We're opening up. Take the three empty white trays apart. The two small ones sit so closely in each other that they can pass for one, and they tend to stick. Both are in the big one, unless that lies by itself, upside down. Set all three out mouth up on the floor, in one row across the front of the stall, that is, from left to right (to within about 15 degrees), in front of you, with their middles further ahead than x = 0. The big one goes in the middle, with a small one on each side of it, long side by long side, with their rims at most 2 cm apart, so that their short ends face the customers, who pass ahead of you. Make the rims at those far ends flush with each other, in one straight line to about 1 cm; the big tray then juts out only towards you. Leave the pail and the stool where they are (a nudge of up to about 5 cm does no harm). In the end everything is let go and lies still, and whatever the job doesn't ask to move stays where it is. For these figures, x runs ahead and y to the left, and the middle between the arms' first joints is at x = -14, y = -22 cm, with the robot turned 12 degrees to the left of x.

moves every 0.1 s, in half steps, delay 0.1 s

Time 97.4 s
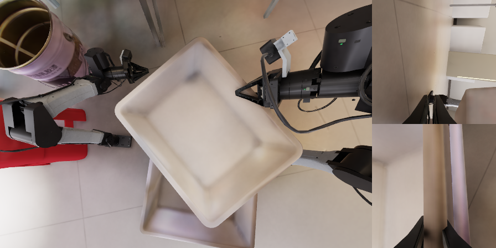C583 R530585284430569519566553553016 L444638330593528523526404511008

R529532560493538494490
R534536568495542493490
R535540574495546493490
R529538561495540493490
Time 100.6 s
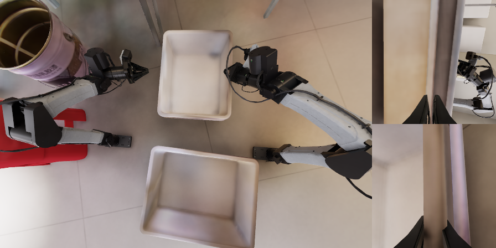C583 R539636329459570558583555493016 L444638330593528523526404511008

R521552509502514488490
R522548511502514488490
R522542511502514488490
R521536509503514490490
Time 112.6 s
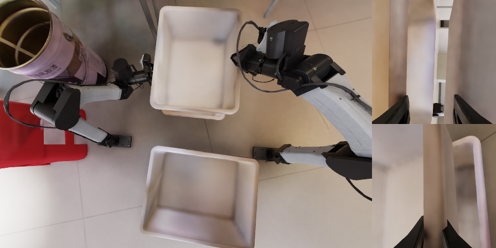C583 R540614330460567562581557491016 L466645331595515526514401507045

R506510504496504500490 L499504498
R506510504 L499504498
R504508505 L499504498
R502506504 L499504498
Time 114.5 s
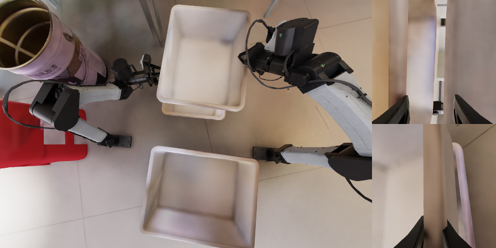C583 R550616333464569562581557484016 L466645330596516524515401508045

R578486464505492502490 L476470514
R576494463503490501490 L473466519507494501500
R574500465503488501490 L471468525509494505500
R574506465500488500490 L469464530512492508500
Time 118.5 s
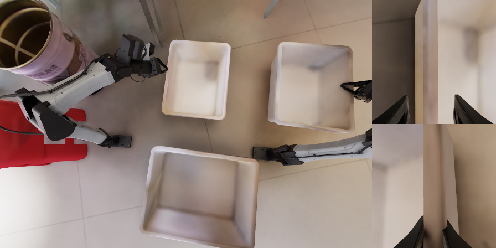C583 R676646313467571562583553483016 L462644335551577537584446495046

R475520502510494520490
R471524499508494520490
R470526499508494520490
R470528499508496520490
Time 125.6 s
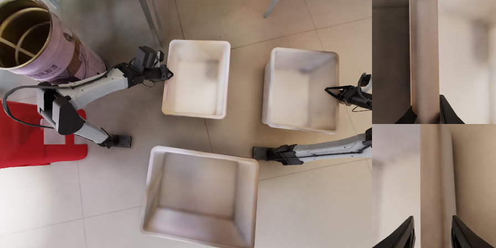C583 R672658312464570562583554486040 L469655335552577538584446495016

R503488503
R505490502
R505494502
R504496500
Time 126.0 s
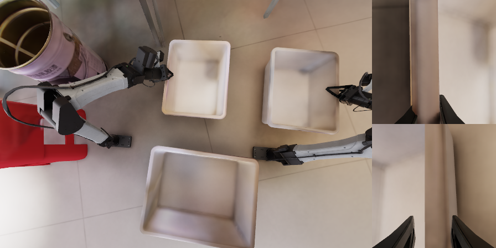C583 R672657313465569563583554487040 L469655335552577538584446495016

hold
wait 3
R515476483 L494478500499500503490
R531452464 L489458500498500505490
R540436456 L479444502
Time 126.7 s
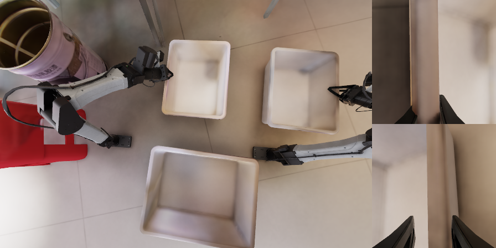C583 R673654311464569562582556485040 L469655335550578537585447495016

R536438455506496493500 L474436506502500499490
R522456465506492493500 L472432511
R507454469504490494500 L452432520509500496490
R494448470502490495500 L436434524510500494490
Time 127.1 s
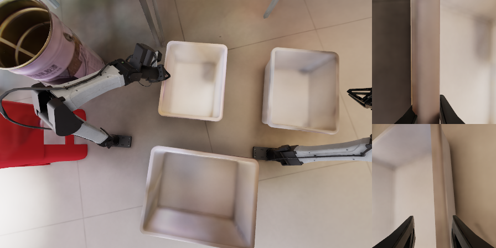C583 R678641303465569564582556485040 L465654333547582532587451497016

R494462479502490495500 L444440523510500494490
R476470503501488491500 L438442519511500491490
R451476524497484493500 L436444513511502491490
R449480527496486495500 L444444510511504489490
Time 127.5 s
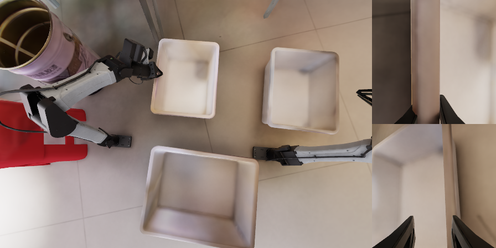C583 R677634300464569563583555488040 L454652335545583533588453498016

R437488536493486499500 L449444512511504489490
R435498537492488501500 L454446510511506489490
R427504543490486502500 L449446508511506489490
R442512532488490503500 L464446506513506488490
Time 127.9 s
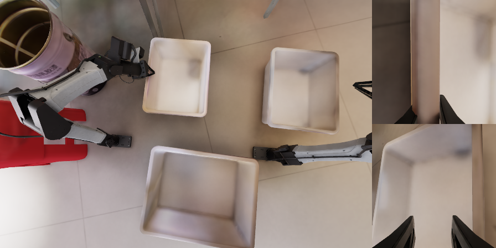C583 R667628307461569560585553495040 L443652337544584533589454499016

R440520527486492503500 L464446506513506488490
R433522527486492503500 L464446506513506488490
R418520533486490503500 L454446508510506487490
R434518524488492503500 L466448507511506489490
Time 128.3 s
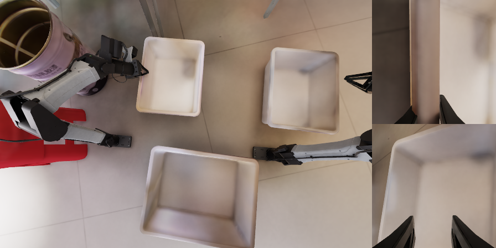C583 R657627313457570557586552500040 L435651337544584533589454499016

R435518520486494503500 L473450507513508488490
R430522520486494503500 L474454506513508488490
R417522523486490502500 L468456506513506488490
R432520514486492503500 L479456506513506488490
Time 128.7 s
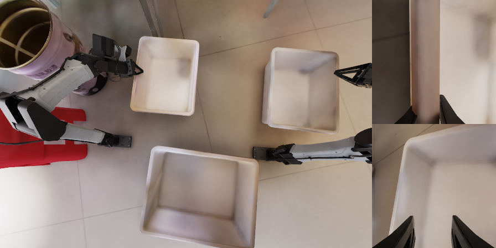C583 R645625318455571553586551504040 L428651338545584532588453498016

R435520511488494503500 L485460506513506488490
R431522511487494501500 L488464507513506488490
R415520513487492501500 L484468509511506489490
R432520508487494501500 L489466509511504491490
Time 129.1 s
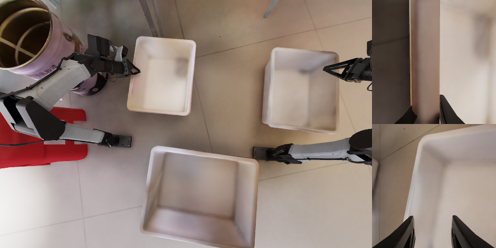C583 R633624322452572550585551509040 L424652339546583532588453498016

R434522503487494501500 L489472511511504491490
R430524503487494501500 L489478511509504490490
R415522502487492501500 L486482512509504490490
R433522499487494501500 L490482513510504492490
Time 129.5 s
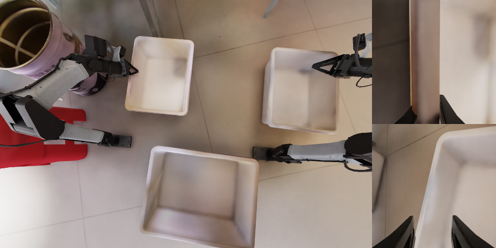C583 R621623324449572547585552513040 L421653340546582533588452497016

R434522497487496501500 L498480512510504492490
R431524494489496500500 L503478512510504492490
R415524492489492500500 L505476511510504494490
R436522491489494500500 L505476511509504494490
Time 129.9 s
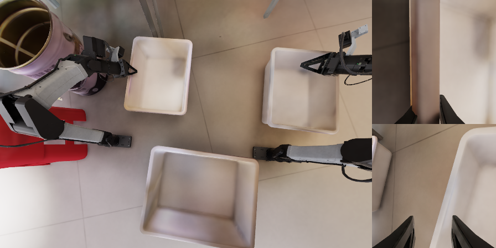C583 R609621324446572544583552518040 L420653340547582533587451497016

R437522489487496501500 L505476511509504494490
R432526487487496501500 L505476511510504494490
R418524484489492500500 L505476511509504494490
R438524484489496500500 L506478509509504494490
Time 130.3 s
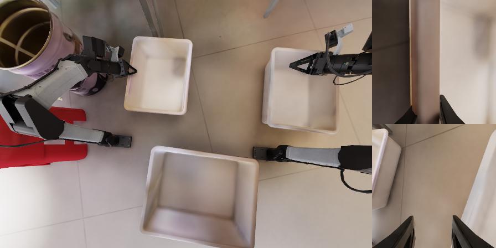C583 R596619323442571541582553522040 L420653340547582533587451497016

R439526484488494498500 L505480507507502495490
R433530480488492498500 L507480506505502496490
R419528477490490497500 L506482504
R440528481490494497500 L506482504
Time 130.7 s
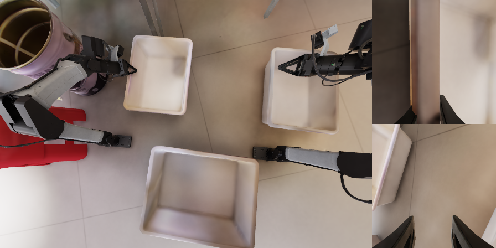C583 R584618320439570537579555527040 L420653341548581534587450495016

R442530478490492496500 L506482504
R436536476490488496500 L504482505
R421540471491482495500 L504484505
R442538478491486495500 L503484503
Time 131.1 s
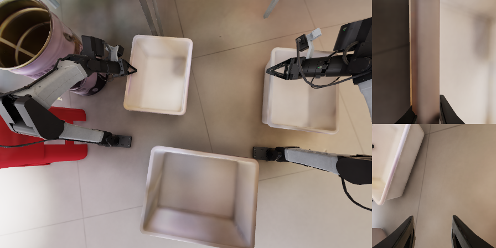C583 R572617316435569532576556534040 L420652341548581534587450495016

R445536475491486493500 L504488500
R439538471493484492500 L504490498
R425540464493480494500 L504492498
R444540473493484494500 L502494499
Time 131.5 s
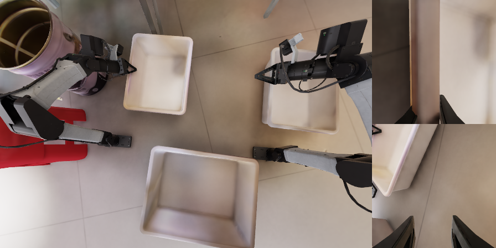C583 R561618311432569524572556542040 L420651341549580535586450494016

R448540467493484492500
R442540463494482491500
R428542456494478491500
R448544467494484491500
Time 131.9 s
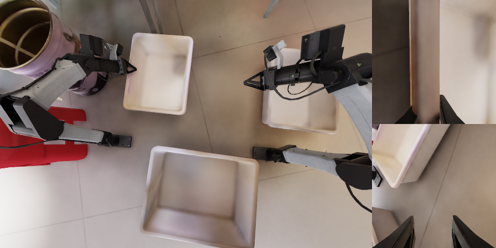C583 R550618305429569516566556550040 L420651341549580535586450493016

R451546464494486490500
R447548459494484490500
R435548446494480490500
R454546461494486490500
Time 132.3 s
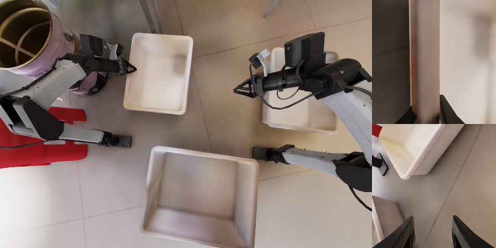C583 R540619297428569508560555558040 L420651341549580535586449494016

R457548457494486490500
R453550454494484490500
R444550441494480490500
R456548455494484490500
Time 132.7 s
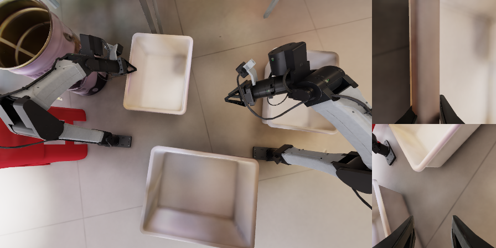C583 R531619289428569500553556564040 L420651341549580535586449494016

R460550454494484490500
R457552448495484487500
R450556434495480487500
R461556451495486487500
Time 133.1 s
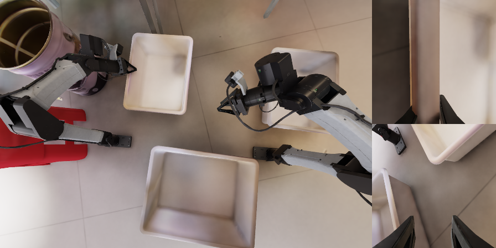C583 R523619279428568492545556570040 L420651341549580535586449494016

R465558452495486487500
R465558445495484487500
R459560430495480487500
R467558446497486486500
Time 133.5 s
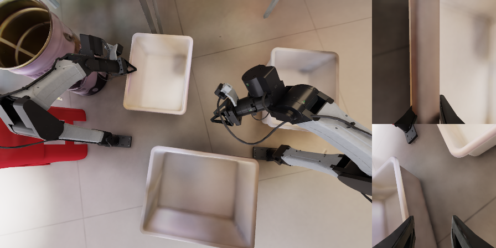C583 R517620268428568484536556575040 L420651341549580535586449494016

R471560445496486484500
R471562439496484484500
R466562427496480484500
R474562446498486484500
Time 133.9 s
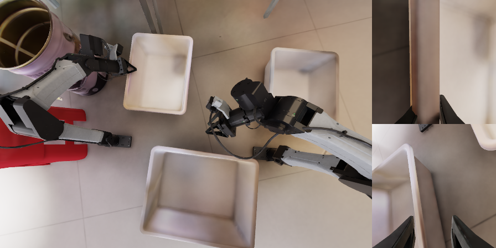C583 R512620257431568476528556578040 L420651341549580535586449494016

R476568447498486486500
R477572444498486486500
R479578437498484486500
R486574454498488484500
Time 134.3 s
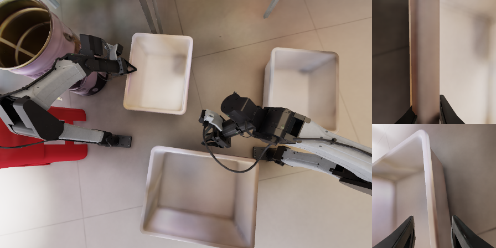C583 R508622246433568469519556581040 L420651341549580535586449494016

R491578467500490483500
R494580474500492485500
R495580476500492485500
R497578477500492485500
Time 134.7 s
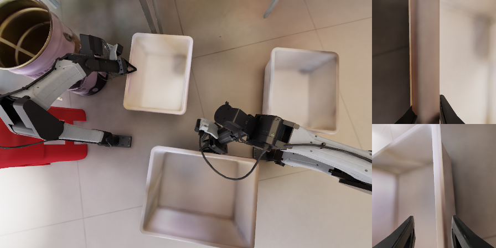C583 R506626240436568465515556582040 L420651341549580535586449494016

R497572482501494487500
R498570484501494487500
R500568483501494487500
R500568483501494487500
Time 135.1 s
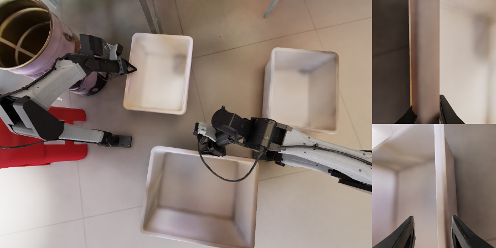C583 R505629237437568463513556582040 L420651341549580535586449494016

R500570483501492487500
R499566487501494487500
R501562491501494487500
R501556493502496488500
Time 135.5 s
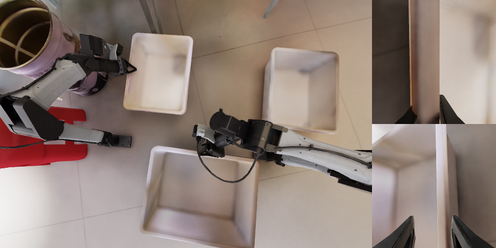C583 R505631236438569462512556582040 L420651341549580535586449494016

R501554493502496488500
R501554493502496488500
R503554492502496488500
R502546495502498488500
